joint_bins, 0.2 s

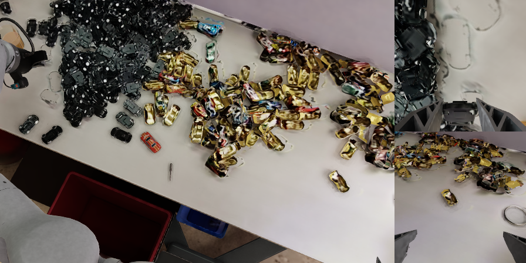R joints 6 49 -34 -119 51 6 35, 252 -397 192, 75 32 -58, 39 -92 -1, 78. L joints 39 -20 -15 -39 79 -47 12, 419 639 76, 40 0 -92, -51 83 -22, 30. Camera 94 12 1099, 28 12 -95, 38 -93 0

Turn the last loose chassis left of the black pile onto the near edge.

128 128 128 128 128 128 128 255 129 134 122 122 108 117 114 65
